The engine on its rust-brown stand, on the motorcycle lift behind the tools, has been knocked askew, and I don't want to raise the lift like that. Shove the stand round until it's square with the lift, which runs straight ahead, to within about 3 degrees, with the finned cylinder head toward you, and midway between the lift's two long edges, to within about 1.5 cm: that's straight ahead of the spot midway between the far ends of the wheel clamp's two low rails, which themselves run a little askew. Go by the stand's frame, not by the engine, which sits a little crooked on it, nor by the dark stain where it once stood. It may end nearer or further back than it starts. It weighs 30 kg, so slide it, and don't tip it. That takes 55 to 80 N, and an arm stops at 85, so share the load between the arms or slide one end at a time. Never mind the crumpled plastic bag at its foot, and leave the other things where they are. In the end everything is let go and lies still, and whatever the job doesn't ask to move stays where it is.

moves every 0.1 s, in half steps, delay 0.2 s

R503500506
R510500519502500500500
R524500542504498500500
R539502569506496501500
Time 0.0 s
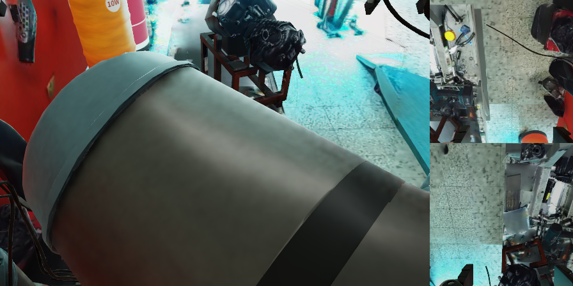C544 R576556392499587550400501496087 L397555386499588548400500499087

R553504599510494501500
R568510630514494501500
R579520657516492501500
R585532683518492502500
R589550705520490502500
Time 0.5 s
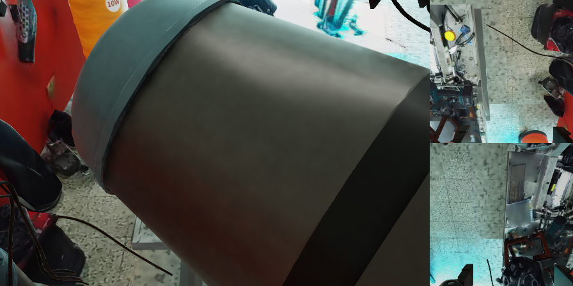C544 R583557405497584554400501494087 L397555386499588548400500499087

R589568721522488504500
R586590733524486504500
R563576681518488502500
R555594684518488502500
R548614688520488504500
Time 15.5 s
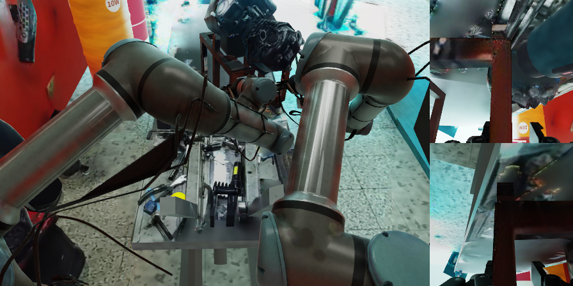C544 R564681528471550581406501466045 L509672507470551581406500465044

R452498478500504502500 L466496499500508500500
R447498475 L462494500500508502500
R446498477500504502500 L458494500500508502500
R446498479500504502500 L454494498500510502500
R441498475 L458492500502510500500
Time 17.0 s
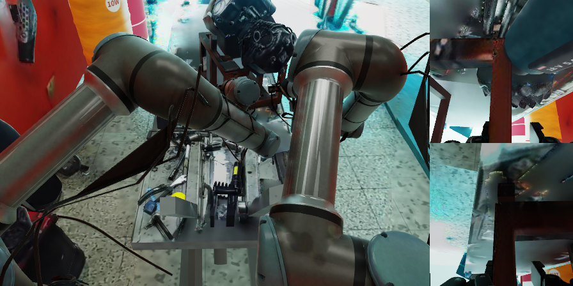C544 R560681525477551583404501473044 L504672507478551583404501473044

L519500508
L518500504
L514500501
L508500499
L506500499
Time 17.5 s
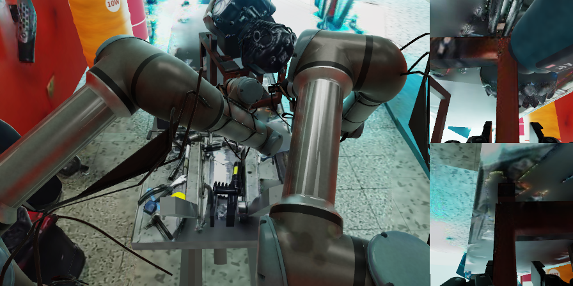C544 R560681525477550583404501473044 L506672509476551583404501472044

hold
hold
hold
hold
hold
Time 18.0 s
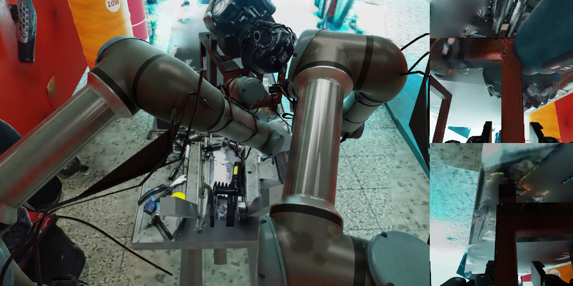C544 R560682525478550583404501473044 L507672508476551583404501472044

hold
R496496498500494502500 L498498498500496502500
R494494499500490504500 L498496496502492502500
R492492499500490504500 L497494494502492502500
R490492499500492502500 L497492494502492502500
R488492499 L493494495
R482494500 L490496497
R480496500 L486496497
R476498500 L484496498
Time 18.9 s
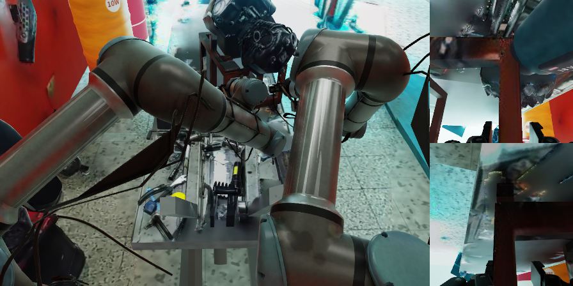C544 R560681525474550582405500470044 L506672508472550582405500468044

R472498501 L484498499
R470498499 L482498502
R469498495 L484498503500502500500
R467498491500498502500 L484496503
R465496487 L484496503500504500500
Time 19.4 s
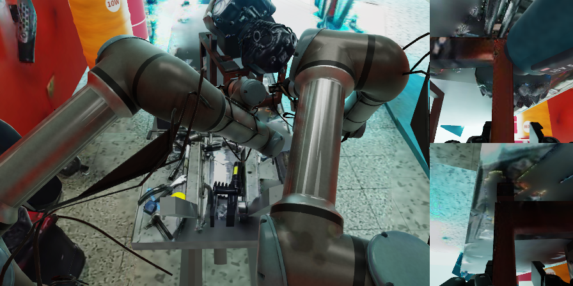C544 R560681525475550583404501471044 L504673507472550582405500468044

R463496487500500502500 L482496504
R463496487 L482496504500506500500
R461498488500502502500 L482496504500506500500
R461498488 L480496502500506498500
R459498488500502502500 L478494500500506500500
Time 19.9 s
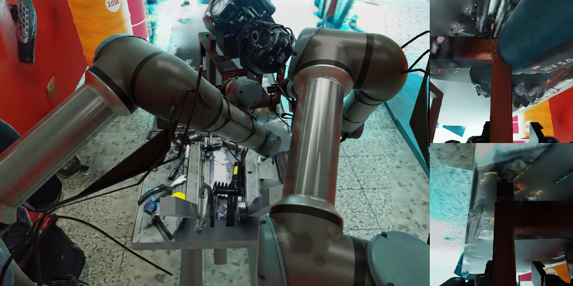C544 R558681524476551583404500472045 L502673507474550583405499470044

R453498486 L474496500500506500500
R448498483500504502500 L468496503
R444498481500504502500 L464494501500506500500
R440498480 L460494502500506502500
R435498476500506502500 L454494502500506502500
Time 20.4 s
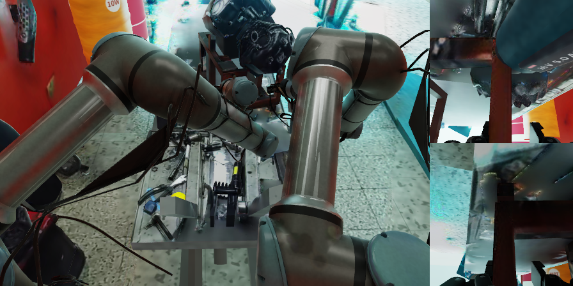C544 R558681524477551583404501474044 L502672507477550583404500473044

R431498474 L450494501500508500500
R429498472500504502500 L448494503500506502500
R433498474 L450494503500508500500
R431498474500502502500 L444494501500510500500
R427496471500504502500 L446492503500508502500
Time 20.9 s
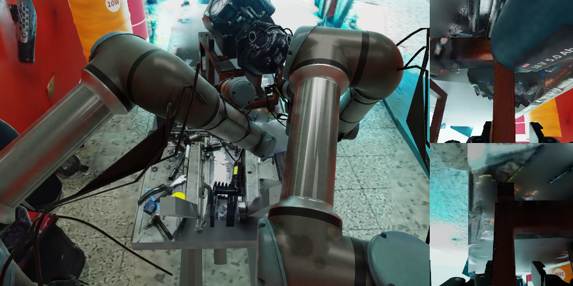C544 R557681522481551584403501477044 L500673507479550584403500476044

R427498473 L444492505500508502500
R425498473500504502500 L442492503500510500500
R423498473 L444492505500508502500
R427498473500506502500 L444494507
R500500500500500500500 L500500500500500500500
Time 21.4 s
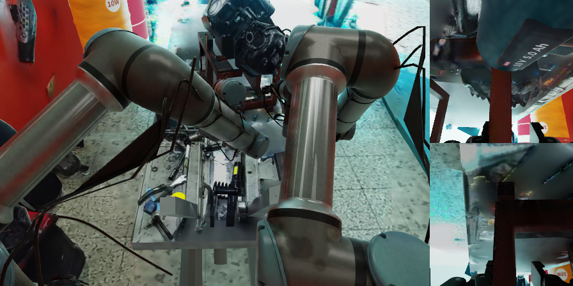C544 R555680521484550585402501480044 L497673507482551584402500479044

R500500500 L500500500500500500500
L508502503
R496502498 L508502503
R496502498 L508502503
R496500498 L508500501
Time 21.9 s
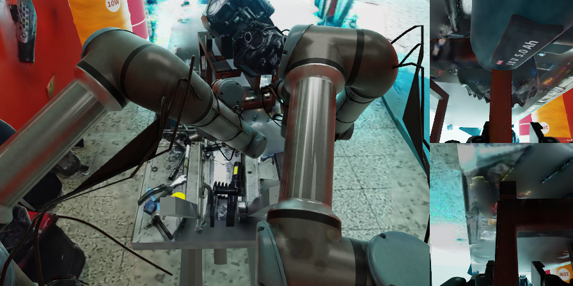C544 R554680521484550585402501481044 L496673508483551584402500480044

R496500498 L504500502
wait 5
R498500500500494502500 L502496498500496500500
R496500500500490504500 L504494496502492502500
R494502501500490504500 L506490495502492502500
R492502501500492504500 L508488495502494502500
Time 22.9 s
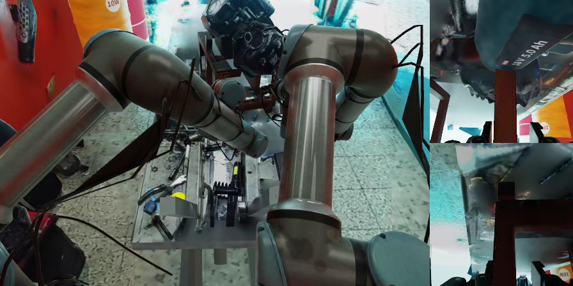C544 R554680520484550585402501480044 L497673508482551584402500479044

R488502499500494502500 L500490496
R484504498 L494494497
R480504498 L488494499
R476506498 L484496499
R474506498 L482496502
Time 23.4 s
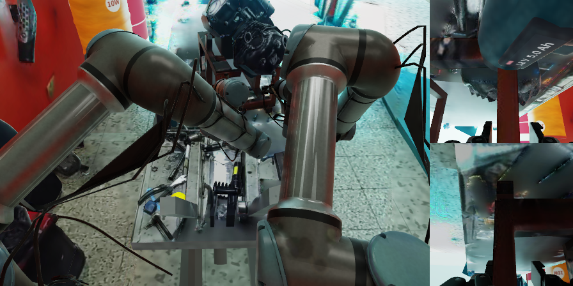C544 R553680520481550584402500478044 L498672507480550584403499477044

R472506499 L480498504
R469506495 L482498504
R467504493500498502500 L482496504500502498500
R465504489 L482496504
R462504485500500502500 L478496504
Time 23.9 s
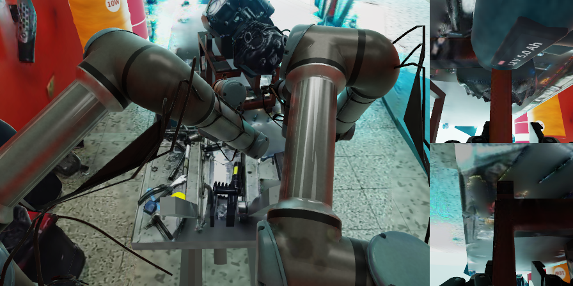C544 R553680521482550585402501479045 L496672507480550584403500478044

R462502485 L478496504500504500500
R462502485 L480496504
R465502487498500500500 L480496504
R465502487498500500500 L482496504500504500500
R465504489498502500500 L480496504
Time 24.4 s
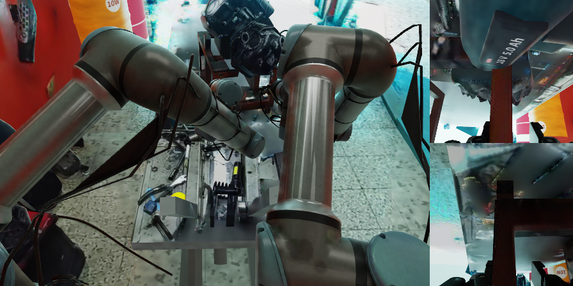C544 R551680519483550585402500480045 L494673508482550585402500479044

R463504489 L480496502500504500500
R463504489 L480494502500504500500
R463504489500500502500 L480494502500506500500
R463504489 L480496504
R463504489500500502500 L480496504
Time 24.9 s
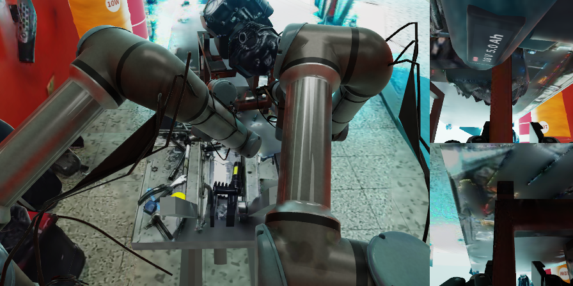C544 R549680518486550585401501483045 L491673508484550585402500481044

R463504489500502502500 L480496506500504500500
R463502487 L478496506
R463502487 L480496504502504500500
R463504489498500502500 L480494504
R465504491 L484494501
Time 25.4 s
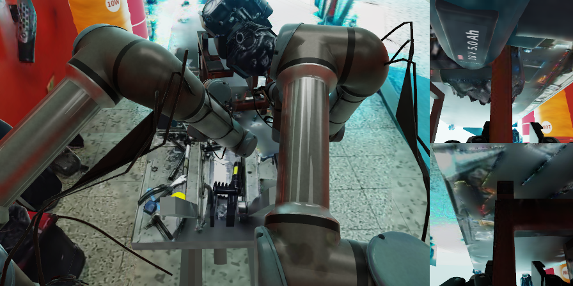C544 R547680517488550586401501486045 L489673508486551585401500484044

R465504493 L484496503500504500500
R467504493500500502500 L484496503
R467504495 L484496505
R468506497 L486496505
R470506497 L488496503
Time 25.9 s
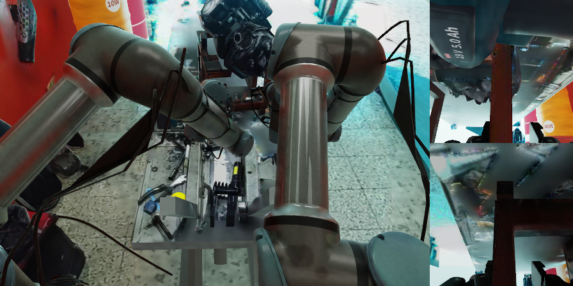C544 R545680516489550586401500488045 L487673509488550586401500486044

R470506497 L488496503500502500500
R469506495 L488496503
R469504493498498500500 L486496503
R469504493 L486498505
R469504491 L486498505
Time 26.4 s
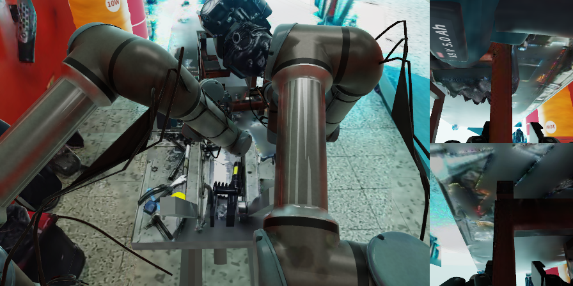C544 R545680516490550586401500489045 L486673509489551586401500487044

R469504493 L488498505502502500500
R471504495 L488498505
R471504495 L490498505
R472506497500498502500 L490502505
R472506497 L490502505
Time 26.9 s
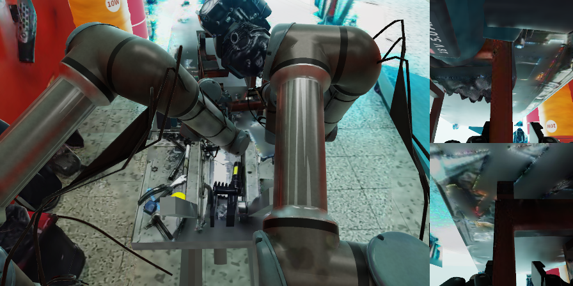C544 R543680516491550586401501489045 L485672510489550586401500488044

R470506497 L488502505
R469506495 L488502503500502500500
R472506497 L490500503
R474506496 L492500501
R473506494 L492502501
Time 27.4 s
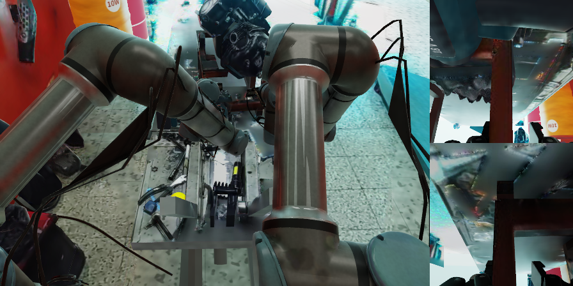C544 R543680516492550586400501490045 L484672510490550586401500489044

R473504494 L492502503
R500500500500500500500 L500500500
hold
R502500502
R504500502
R506500499
R506500499
R508500499
R508500499
R508500499
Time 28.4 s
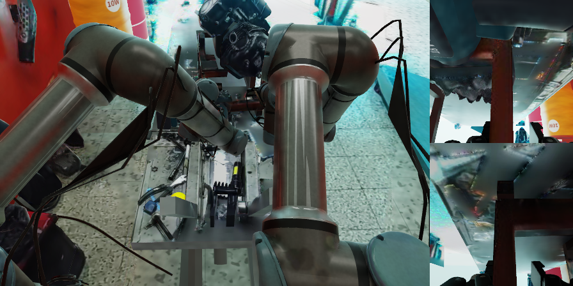C544 R543680515492550586400501490044 L484672510491550586401500489044

R506500499
R506500499
R504500500
hold
hold
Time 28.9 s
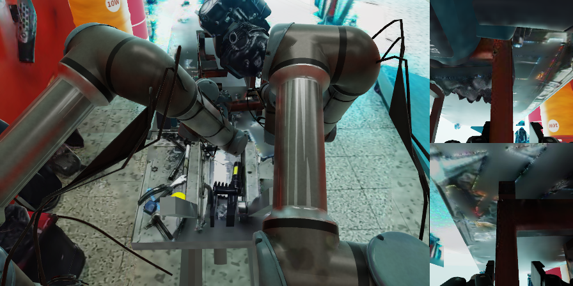C544 R543680515492550586400501490044 L484672510490550586401500489044

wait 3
R501494490
R502490480
R504486474
R505484469
R505484469
R505484471
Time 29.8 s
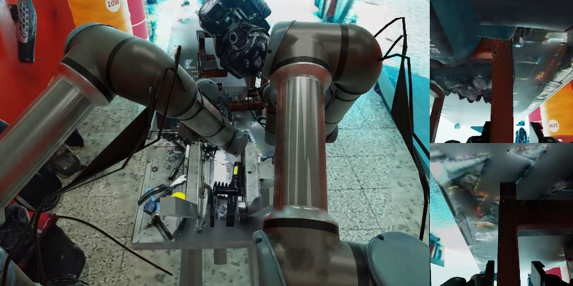C544 R544679513492550586400501490044 L484672510491550586401500489044

R506484473
R506486475
R504488478500498500500
R504488480
R502490482
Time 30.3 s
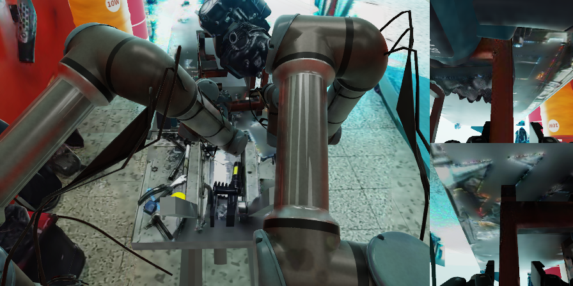C544 R545676509492550586400501490044 L484672510491550586401500489044

R502492484
R503492486
R503492486
R503494488
R501494488
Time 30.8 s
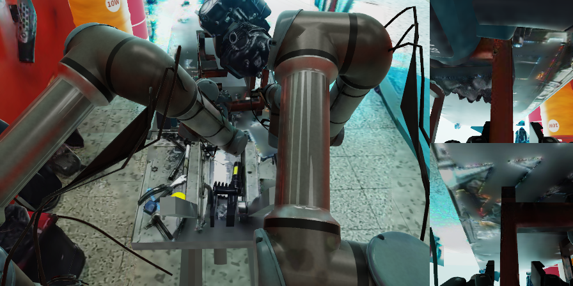C544 R545675506491550586401501490044 L484672510491550586401500489044

R501494490
R501494492
R501496492
R501496492
R501496492
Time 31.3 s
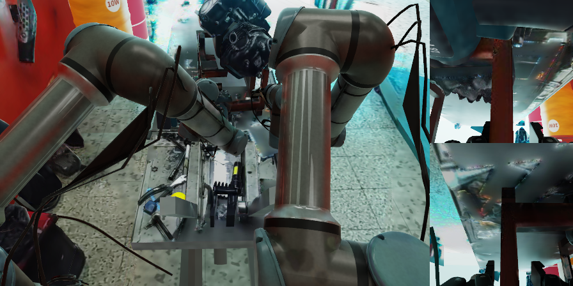C544 R545674505491550586401501490044 L484672510491550586401500489044

R501496492
R501496492
R501496494
R501496494
R501496494498500502500
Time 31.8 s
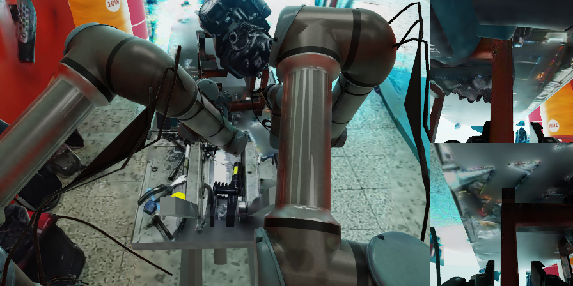C544 R546673503491550586401501490044 L484672510491550586401500489044

R501496494
R501496494
R501498494
R502500496
hold
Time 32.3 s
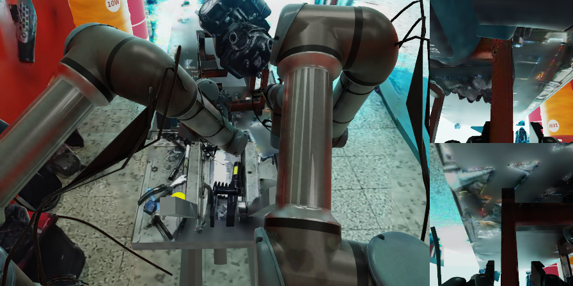C544 R546672503491550586401500489044 L484672510491550586401500489044

hold
hold
R512500501500498500460
R522500504500496500460
R535498505500494500460
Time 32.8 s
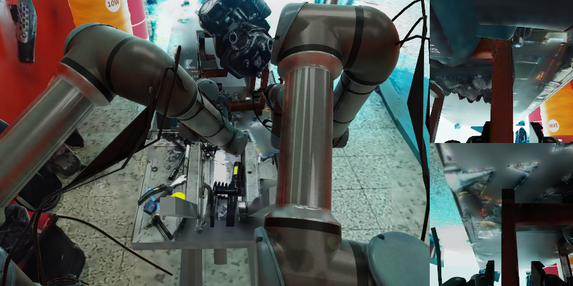C544 R546672502491550586401500489044 L484672510491550586401500489044

R541498506500492500490
R545496506500492500465
R547496508500492500479
R547494508500492498493
R539496506
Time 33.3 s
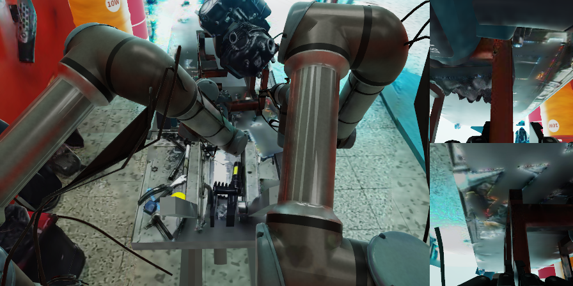C544 R552672503488551585401499486004 L484672510491550586401500489044

R534498515502494498500
R530502523502494500500
R529504531502492500500
R529510535500492500500
R530512537500492500500
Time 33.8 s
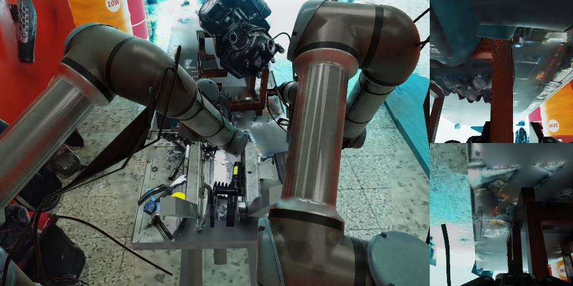C544 R557671505485550585402500483000 L484672510491550586401500489044

R530512537500492500500
R528514538500492500500
R526514538500492500500
R522516540498492500500
R520516542498492500500
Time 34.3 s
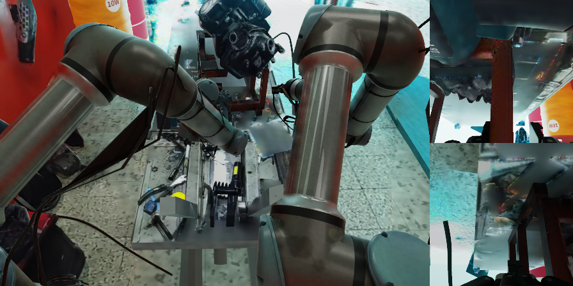C544 R561673510481550585402500479000 L484672510491550586401500489044

R518516543498492500500
R518516544500492500500
R518516544500492500500
R518518544500492500500
R513516535500494500500
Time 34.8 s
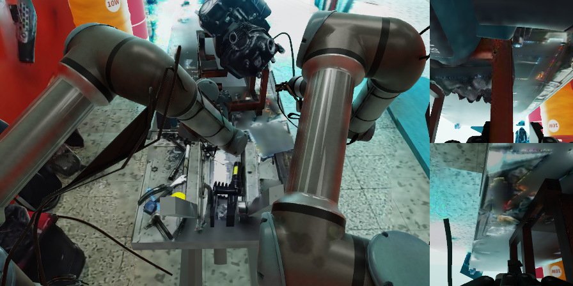C544 R564674517478550584403500475000 L484672510491550586401500489044

R509516535500494500500
R506516538500494500500
R504516542500494500500
R502516544500492500500
R500518546500492500500
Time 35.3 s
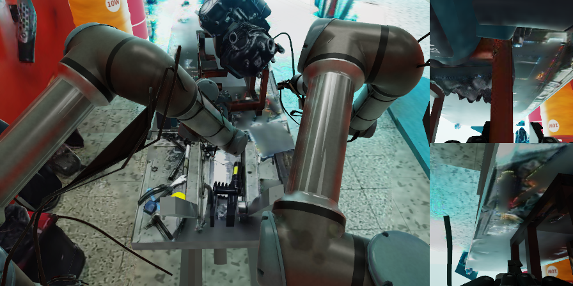C544 R566676523475550583404500471000 L484672510491550586401500489044

R500518546500492500500
R500518546500492500500
R494518547500492500500
R488518545500492500500
R484518544498492500500
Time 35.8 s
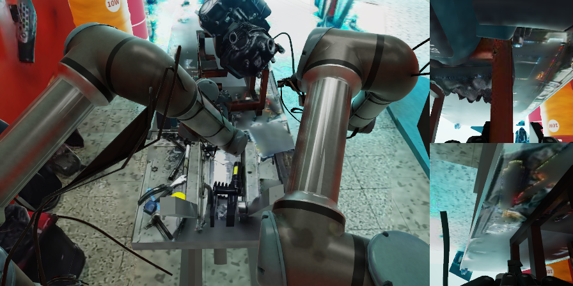C544 R566678530472550582405500468000 L484672510491550586401500489044

R478518542498492500500
R474518543498494500500
R474516543500494500500
R474516543500494500500
R477514534
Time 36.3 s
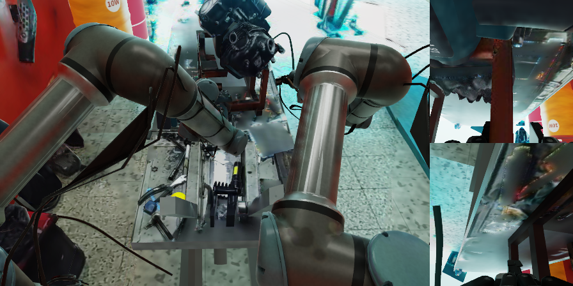C544 R564680536469550581407499464000 L484672510491550586401500489044

R477514534500494500500
R477516534500494498500
R475516536500492498500
R473518539500492500500
R474518541500492500500
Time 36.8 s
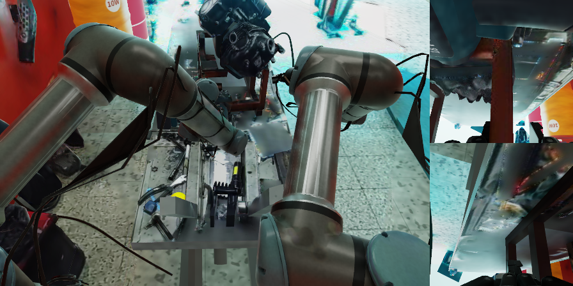C544 R561681542467550580408500462000 L484672510491550586401500489044

R473518539500494500500
R475516538500494500500
R477514532
R476514526
R474514521
